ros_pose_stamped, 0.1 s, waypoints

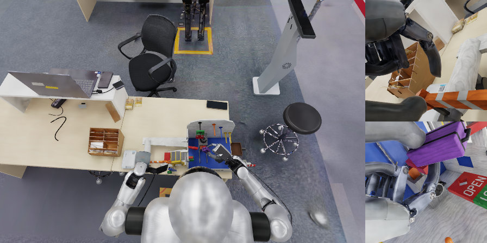R 376 -70 240, -13 93 -36, 99 12 -2, 19, tips 43 130 98, 41 153 116, 15 109 55, -1 115 59, -24 114 57. L 333 282 145, 11 27 -96, -99 4 -10, 30, tips 42 -120 93, 44 -146 128, 17 -105 64, 1 -110 63, -23 -110 63. Camera -19 39 1316, 47 3 -88, 4 -100 -1
right_pose: {position: {x: 0.3759, y: -0.0696, z: 0.2398}, orientation: {x: -0.550, y: -0.614, z: -0.368, w: 0.431}}
right_gripper: {position: 0.0185}
right_thumb: {thumb_x: 0.0431, thumb_y: 0.1295, thumb_z: 0.0985}
right_index: {index_x: 0.0410, index_y: 0.1533, index_z: 0.1160}
right_middle: {middle_x: 0.0153, middle_y: 0.1089, middle_z: 0.0548}
right_ring: {ring_x: -0.0007, ring_y: 0.1154, ring_z: 0.0593}
right_little: {little_x: -0.0243, little_y: 0.1139, little_z: 0.0572}
left_pose: {position: {x: 0.3326, y: 0.2816, z: 0.1448}, orientation: {x: -0.692, y: 0.707, z: 0.059, w: 0.135}}
left_gripper: {position: 0.0302}
left_thumb: {thumb_x: 0.0417, thumb_y: -0.1196, thumb_z: 0.0928}
left_index: {index_x: 0.0438, index_y: -0.1465, index_z: 0.1283}
left_middle: {middle_x: 0.0168, middle_y: -0.1052, middle_z: 0.0639}
left_ring: {ring_x: 0.0012, ring_y: -0.1099, ring_z: 0.0632}
left_little: {little_x: -0.0225, little_y: -0.1101, little_z: 0.0626}

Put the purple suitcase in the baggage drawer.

right_pose: {position: {x: 0.3993, y: -0.1487, z: 0.1898}, orientation: {x: -0.596, y: -0.679, z: -0.297, w: 0.308}}
right_gripper: {position: 0.0000}
right_thumb: {thumb_x: 0.0433, thumb_y: 0.1292, thumb_z: 0.0989}
right_index: {index_x: 0.0411, index_y: 0.1542, index_z: 0.1162}
right_ring: {ring_x: -0.0007, ring_y: 0.1154, ring_z: 0.0592}
left_pose: {position: {x: 0.3326, y: 0.2816, z: 0.1448}, orientation: {x: -0.691, y: 0.708, z: 0.059, w: 0.133}}
left_gripper: {position: 0.0282}
